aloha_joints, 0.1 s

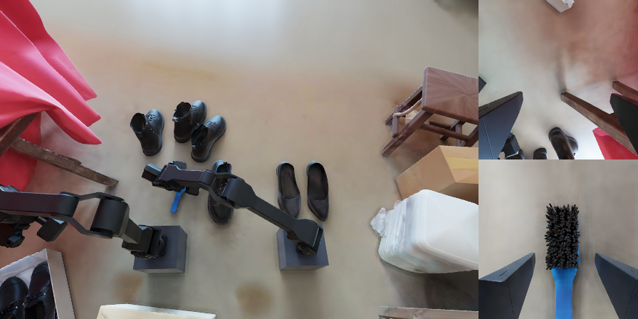R joints 65 156 119 -42 18 77, 272 216 48, 36 4 -93, -22 -97 -12, 59. L joints 83 85 78 -71 10 -67, 68 540 326, 19 17 -97, 50 83 25, 86. Camera -154 -18 1085, 46 -2 -89, -2 -100 1
[1.446, 1.485, 1.357, -1.241, 0.174, -1.162, 1.00, 1.142, 2.725, 2.071, -0.725, 0.322, 1.351, 0.69]

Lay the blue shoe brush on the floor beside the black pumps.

[1.446, 1.485, 1.357, -1.241, 0.174, -1.162, 1.00, 1.141, 2.735, 2.074, -0.716, 0.322, 1.350, 0.70]
